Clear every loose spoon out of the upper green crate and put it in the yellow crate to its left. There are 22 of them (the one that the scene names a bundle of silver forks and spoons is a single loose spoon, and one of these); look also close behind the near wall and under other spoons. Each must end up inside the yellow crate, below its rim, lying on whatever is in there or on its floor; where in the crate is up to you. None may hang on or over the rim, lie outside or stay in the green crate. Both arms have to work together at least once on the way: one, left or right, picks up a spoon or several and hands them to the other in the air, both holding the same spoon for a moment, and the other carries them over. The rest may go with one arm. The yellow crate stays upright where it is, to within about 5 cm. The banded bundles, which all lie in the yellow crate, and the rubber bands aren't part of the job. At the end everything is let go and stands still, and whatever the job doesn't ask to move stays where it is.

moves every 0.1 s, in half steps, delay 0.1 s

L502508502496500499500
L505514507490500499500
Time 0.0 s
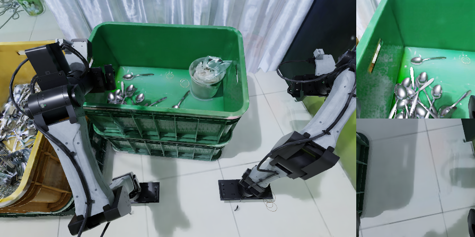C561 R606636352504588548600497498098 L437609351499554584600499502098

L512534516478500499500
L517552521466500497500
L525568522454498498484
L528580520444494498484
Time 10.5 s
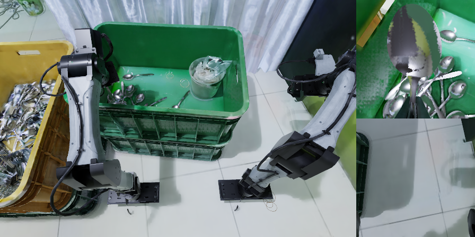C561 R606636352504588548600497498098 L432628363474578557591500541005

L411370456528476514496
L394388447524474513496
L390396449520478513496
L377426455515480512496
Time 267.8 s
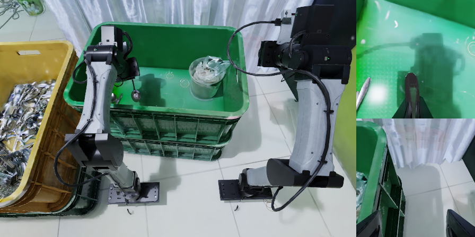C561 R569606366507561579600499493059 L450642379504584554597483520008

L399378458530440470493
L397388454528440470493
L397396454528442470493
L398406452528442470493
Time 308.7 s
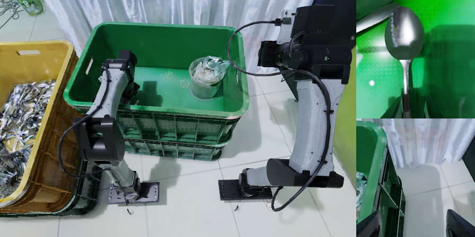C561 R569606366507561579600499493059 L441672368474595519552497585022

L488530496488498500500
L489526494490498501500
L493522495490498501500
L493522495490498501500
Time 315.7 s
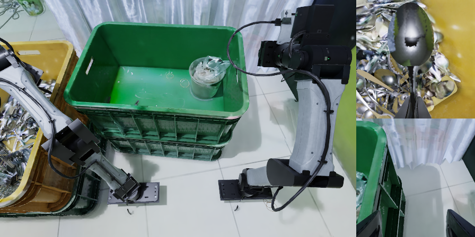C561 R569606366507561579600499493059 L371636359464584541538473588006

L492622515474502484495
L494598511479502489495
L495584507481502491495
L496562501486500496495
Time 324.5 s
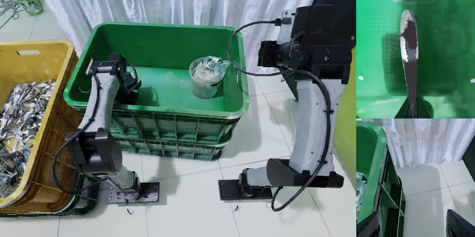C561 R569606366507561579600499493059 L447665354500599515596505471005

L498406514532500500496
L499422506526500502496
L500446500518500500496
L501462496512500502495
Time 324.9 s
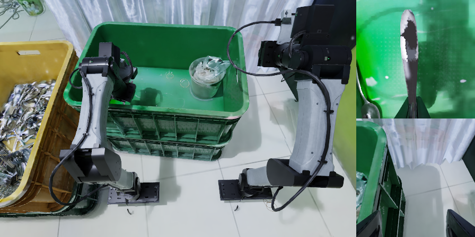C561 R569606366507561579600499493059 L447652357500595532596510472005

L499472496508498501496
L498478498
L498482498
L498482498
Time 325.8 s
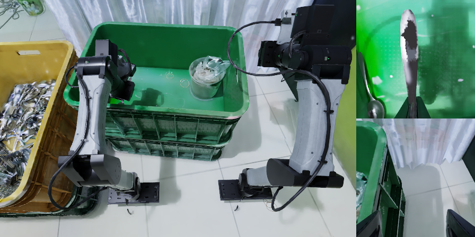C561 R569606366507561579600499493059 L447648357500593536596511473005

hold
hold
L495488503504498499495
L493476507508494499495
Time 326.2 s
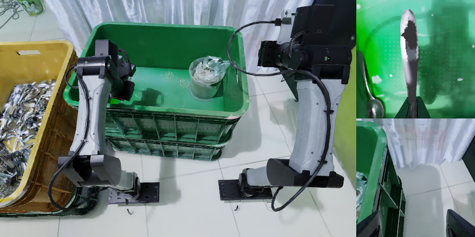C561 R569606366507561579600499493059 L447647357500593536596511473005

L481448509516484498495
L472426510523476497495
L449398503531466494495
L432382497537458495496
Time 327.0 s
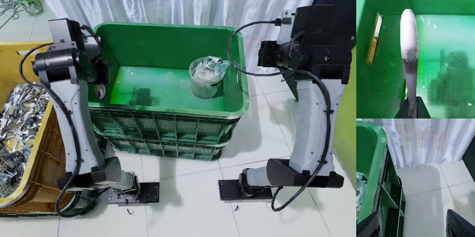C561 R569606366507561579600499493059 L432616357486575565599512508005

L395408484535456493495
L384424490532458490495
L368456492526460487496
L357472495522462487496
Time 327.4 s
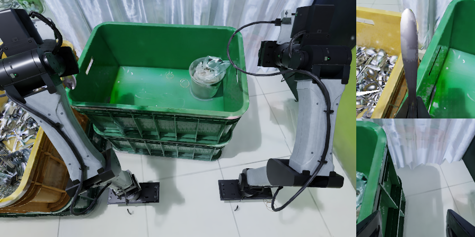C561 R569606366507561579600499493059 L413597351467559573593506537005

L355504497517466480496
L352518504515468478496
L368562508504472468495
L383590514499474462495
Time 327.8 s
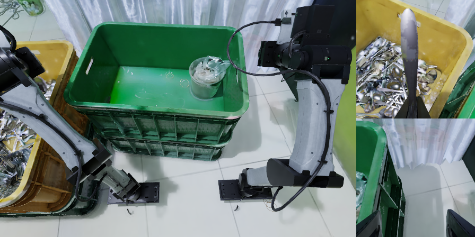C561 R569606366507561579600499493059 L390598346455559567581495559005

L409622516494476453495
L425640516491476448495
L440652514487478448496
L447656515487478448495
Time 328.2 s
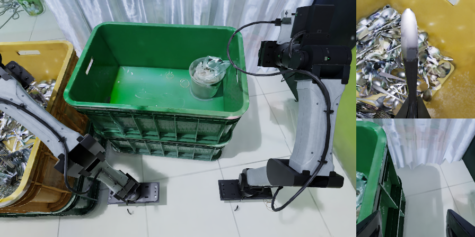C561 R569606366507561579600499493059 L378617346463574556568481571005

L460660513485478449495
L468660510485478449495
L477648509486480454496
L481636507488480458496
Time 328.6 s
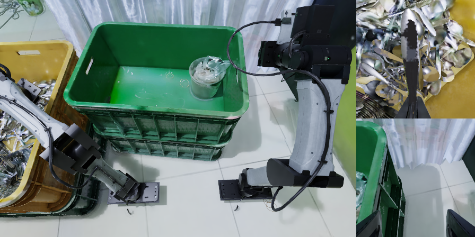C561 R569606366507561579600499493059 L374641346480588543553473581005

L485616506490482466496
L489600507492486471496
L489578505495488477496
L489564505496492481496
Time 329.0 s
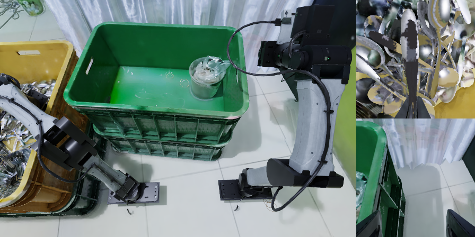C561 R569606366507561579600499493059 L374657346492593535541471586005

L492548501498494486495
L494536501499496490496
L494530499499498492496
L496528499499498492495
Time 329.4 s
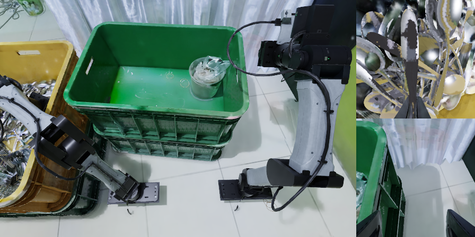C561 R569606366507561579600499493059 L373661347494594534538471588005

L496528497499498492495
L496528499499498492496
L496524499499500492496
L498516500
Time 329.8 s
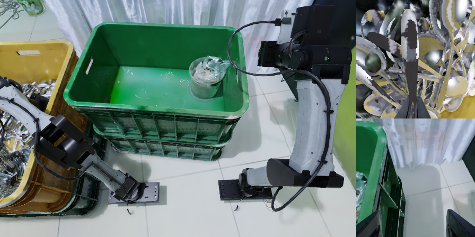C561 R569606366507561579600499493059 L373662346496594534537470588005

L500508500
hold
hold
L500496500
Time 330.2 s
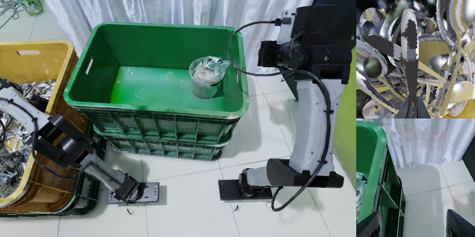C561 R569606366507561579600499493059 L373664347498594533536469588005

L500496498
hold
L500496500
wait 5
L500496500
L498496500
hold
hold
hold
hold
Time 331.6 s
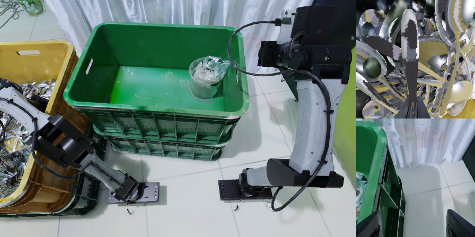C561 R569606366507561579600499493059 L372664347498594534536469588005

hold
L500498500500500500518
L500498500500500500518
L500500500500500500513
hold
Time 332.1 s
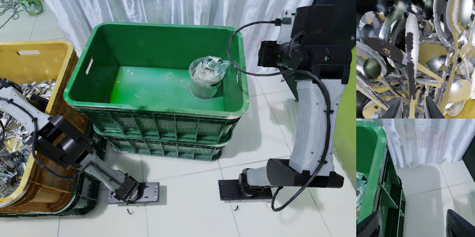C561 R569606366507561579600499493059 L372664347497594534536469588021

hold
hold
L502488498501502504500
L502474498501504506500
L500438500506508517500
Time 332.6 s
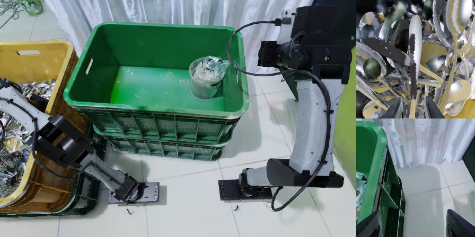C561 R569606366507561579600499493059 L372664347497594534537469588022

L498404500509512525500
L500368502513518538500
L506344501512524544500
L534336503512528548500
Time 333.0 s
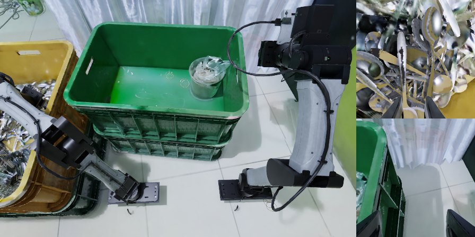C561 R569606366507561579600499493059 L370650348488591540546469584022

L556342504507532549500
L594374507500534544500
L616390510496534542500
L634412508495534540500
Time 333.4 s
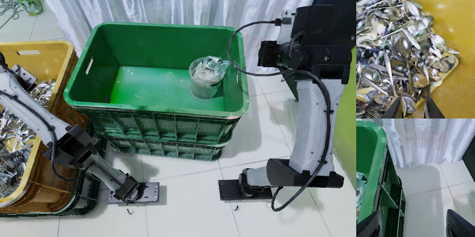C561 R569606366507561579600499493059 L381622351471581551568480571022

L640420507495534540500
L645450505489534539500
L644474507485532536500
L631522514475534535500
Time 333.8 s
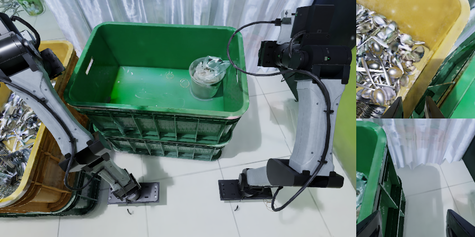C561 R569606366507561579600499493059 L404611354469575558584493554022

L616550524471532536500
L572592534465526538500
L538614546467524538500
L503630541469518536500
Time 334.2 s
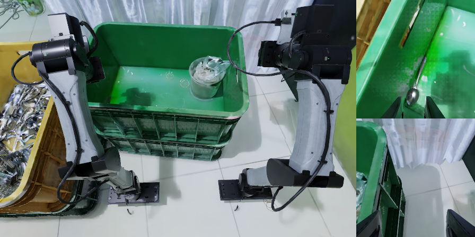C561 R569606366507561579600499493059 L427622356472583549594514530022

L491630535473518535500
L487612522484518530500
L488596511490518527500
L487572506497514522500
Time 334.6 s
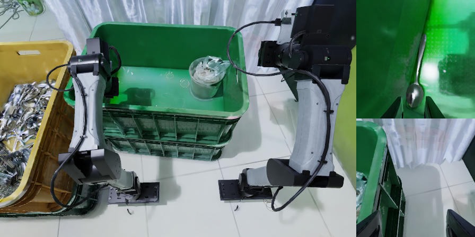C561 R569606366507561579600499493059 L427648356467589531594530515022

L491558509501514520500
L492538513504510517500
L494528511504508515500
L494508513507504511500
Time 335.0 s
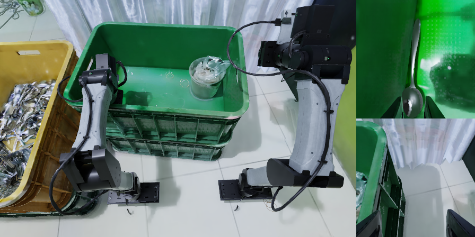C561 R569606366507561579600499493059 L426660355463588529593536507022

L496500512507502509500
L497494510507502507500
L497496506505500507500
L499496504505500507500
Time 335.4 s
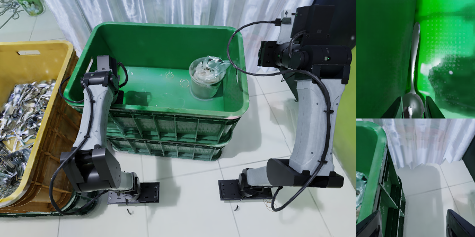C561 R569606366507561579600499493059 L426661356462588530592538505022

L500496502505500507500
L500498502503500505500
L498498502
hold
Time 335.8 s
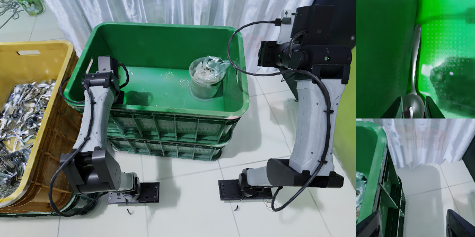C561 R569606366507561579600499493059 L426660356461586532592540506022

hold
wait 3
L492518501492500501500
L483536504484498500500
L473556506476498501500
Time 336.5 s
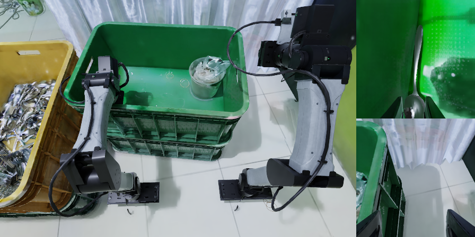C561 R569606366507561579600499493059 L425660356460586531591541506022

L467568508470498500500
L469562504472498500500
L475552503478500499500
L482540502482500500500
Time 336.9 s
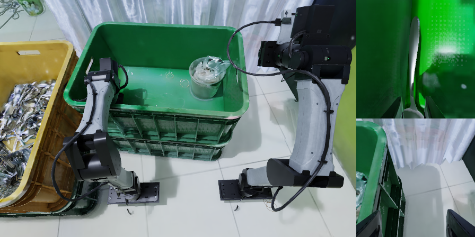C561 R569606366507561579600499493059 L422670358460589519591541501022

L482534502484500500500
L484532498484500498500
L486528498486500498500
L490520499490498499495
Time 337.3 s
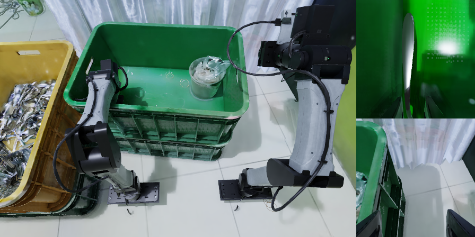C561 R569606366507561579600499493059 L420674358460591514591541497022

L492518499492498499495
L492518497492498499490
L492518497490498499492
L492518497490498497492
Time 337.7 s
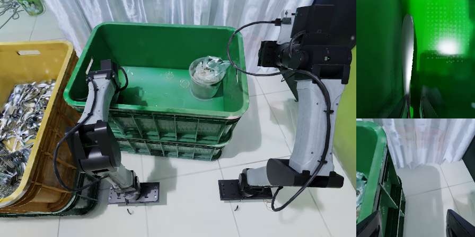C561 R569606366507561579600499493059 L420675358460591513591541497012

L493518495490498497500
L493516495492498497494
L497512495494498497495
L501496496500500498500
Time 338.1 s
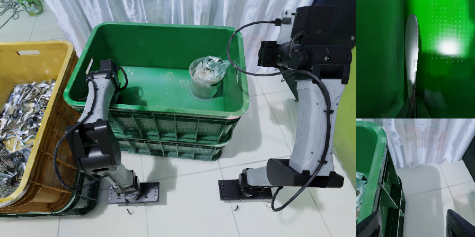C561 R569606366507561579600499493059 L419675359459590513591541497004

L503482494506500499500
L509462495512500498496
L515446494520500499496
L520420499530500500496
L526404503536500499496
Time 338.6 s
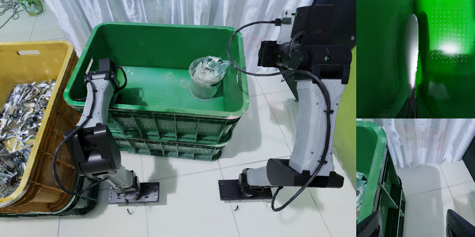C561 R569606366507561579600499493059 L420669358458589519591542500004

L527396510538500499496
L522390515541500497496
L515402512534498499496
L511418508529498498496
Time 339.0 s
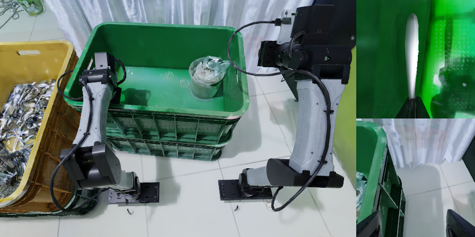C561 R569606366507561579600499493059 L422656360457584534590543507004

L510444503521498497496
L508460501515500496496
L508472499510500497496
L508474501508500497496
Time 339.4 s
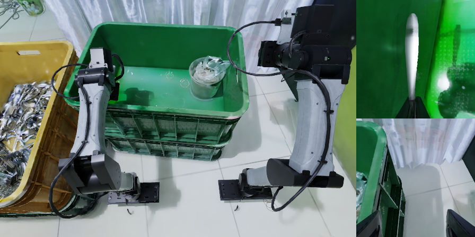C561 R569606366507561579600499493059 L423650360457581541590543511004

L508476501508500497496
L506476501508500497496
L508478501508500497496
L508478501508500497496
L506480501506500497496
L504488501
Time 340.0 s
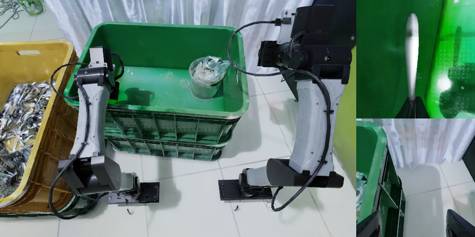C561 R569606366507561579600499493059 L423648361457580542590542512004

L504496501
L502504498
hold
hold
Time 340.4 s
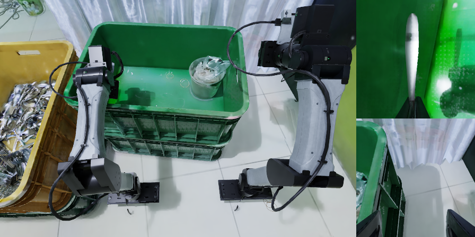C561 R569606366507561579600499493059 L424647361458580544590541512004

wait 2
L502488502504500501496
L502474502506498499496
L506440503513498496496
L507412505519496494496
L510384497527494494496
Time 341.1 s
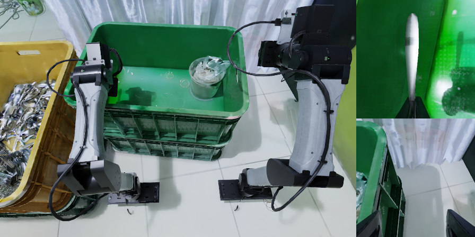C561 R569606366507561579600499493059 L424641361458578547591539515004

L512376489528492490496
L499376480528490488496
L483376476528490488496
L449394475524488489496
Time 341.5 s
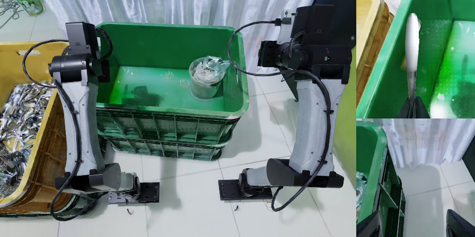C561 R569606366507561579600499493059 L426615360460567563591531526004

L416410477522484489496
L385444484516484488496
L374470495510488489496
L366508504504492484496
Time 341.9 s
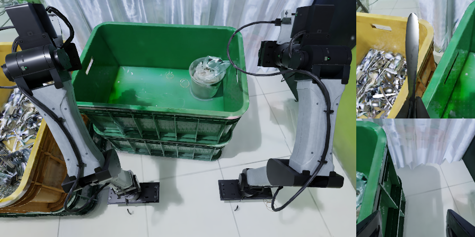C561 R569606366507561579600499493059 L406596353451556567586520546004

L365530514503496480496
L378570522498498471496
L387590529497500465496
L406614536495500459496
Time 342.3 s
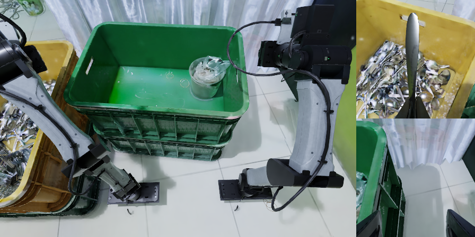C561 R569606366507561579600499493059 L387602351452562562583510554004

L412628541496500455496
L426644540492498453496
L436648542494494453496
L460650539490492452496
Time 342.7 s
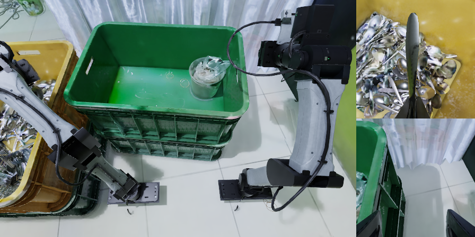C561 R569606366507561579600499493059 L375623355467576556582494557004

L479650537490490452496
L497636534488490458496
L512628532487490462496
L515608526488490468496
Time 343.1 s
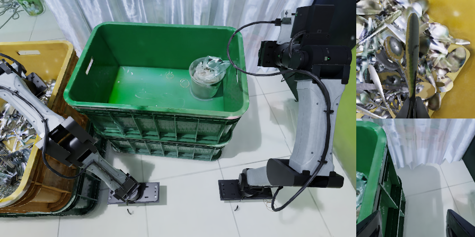C561 R569606366507561579600499493059 L373647358486588546574479564004

L515594524490492472496
L506574519493494479496
L500562512494496483496
L501546510495498489496
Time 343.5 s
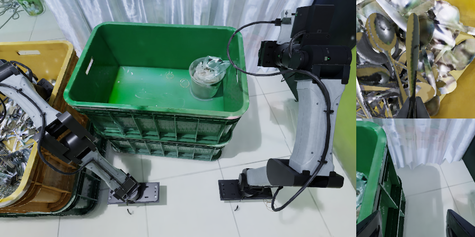C561 R569606366507561579600499493059 L376656360493591541569475568004

L501534510497500492496
L501528510499500494496
L499528508499502494496
L499528508497502494496
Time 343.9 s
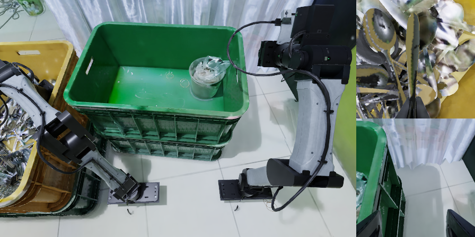C561 R569606366507561579600499493059 L376658360494591541568474569004

L499526506497502494496
L499524506497502494496
L501514504
L502506502
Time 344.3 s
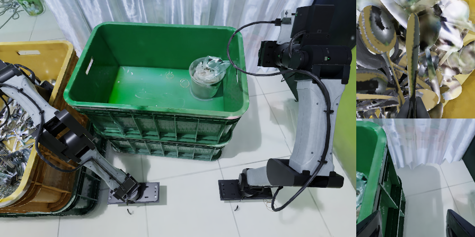C561 R569606366507561579600499493059 L376661361496592539567473569004

hold
hold
L502500498500500500518
L502500498500500500518
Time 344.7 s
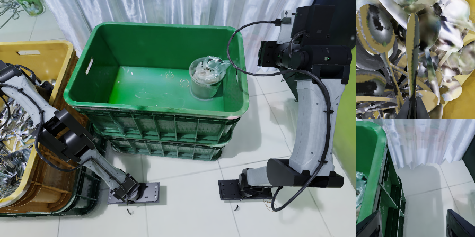C561 R569606366507561579600499493059 L376661361497592540567473569006

L500498498500500502514
L500496500
L500494500
L500494498
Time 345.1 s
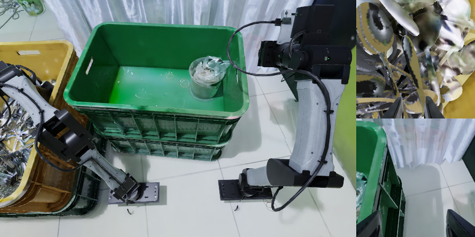C561 R569606366507561579600499493059 L376662361497592539567473569021

L496482497503498505500
L494472497505498505500
L483442490510494514500
L474414484515492520500
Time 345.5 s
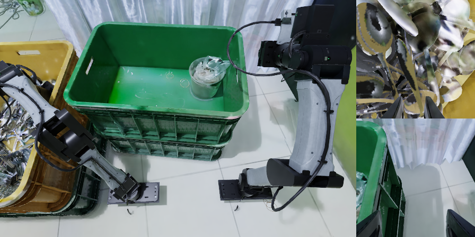C561 R569606366507561579600499493059 L376662361497592540568473568021

L464374469518490533510
L456348450516486543510
L471338433511484550517
L488344424507484551512
